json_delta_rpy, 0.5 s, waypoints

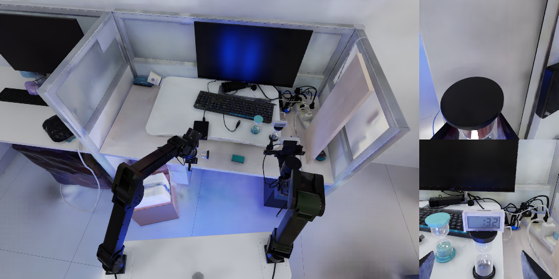R 442 -405 177, 99 -11 1, -11 -99 2, 81. L 451 -4 68, 42 -14 -89, 89 -13 44, 35. Camera -103 -49 989, 57 -3 -82, -6 -100 0

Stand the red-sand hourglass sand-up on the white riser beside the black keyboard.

{"right": {"position": {"x": 0.0, "y": 0.0, "z": 0.6}, "rotation": {"roll": 0.6, "pitch": -0.2, "yaw": 0.1}, "grip": 0.93}, "left": {"position": {"x": 26.2, "y": -14.7, "z": 61.0}, "rotation": {"roll": 10.0, "pitch": -15.7, "yaw": -17.4}, "grip": 0.22}}
